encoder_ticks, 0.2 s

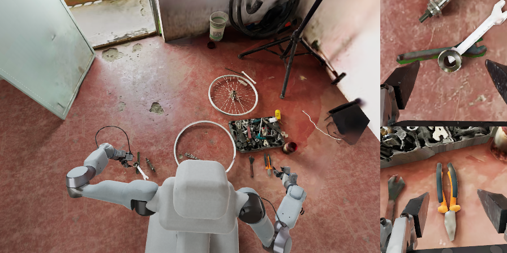R joints -96 58 66 77 18 -17 -40, 292 -618 153, 68 0 -73, 0 -100 0, 58. L joints 27 -12 53 -71 -12 -20 45, 276 498 123, 0 -33 -95, -100 -1 0, 74. Camera -21 31 1557, 40 2 -92, 6 -100 0
959,2703,2799,2921,2253,1860,1593,58,2355,1914,2649,1239,1917,1816,2557,74

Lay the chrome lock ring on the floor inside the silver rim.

959,2703,2799,2921,2253,1860,1593,58,2363,1892,2655,1271,1922,1803,2547,74
